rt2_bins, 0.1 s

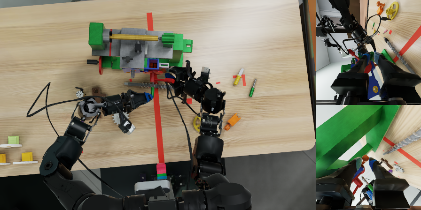R 395 -50 112, 60 64 -48, -68 10 -72, 18. L 310 15 164, 13 -94 -32, -10 31 -94, 11. Camera 175 0 1470, 8 -1 -100, -9 -100 0

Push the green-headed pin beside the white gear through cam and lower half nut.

0 128 128 130 128 128 128 255 128 128 128 128 128 128 255
